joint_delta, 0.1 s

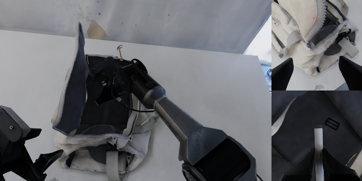R joints 44 128 -112 9 49 -15, 397 107 121, 29 41 -86, 82 -58 0, 12. L joints -30 36 -37 -2 55 2, 162 203 220, 54 -29 -79, -49 -87 -2, 79. Camera 83 -32 640, 53 8 -84, 15 -99 0

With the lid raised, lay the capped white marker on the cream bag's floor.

R505587387468582529488 L500500500500500500501
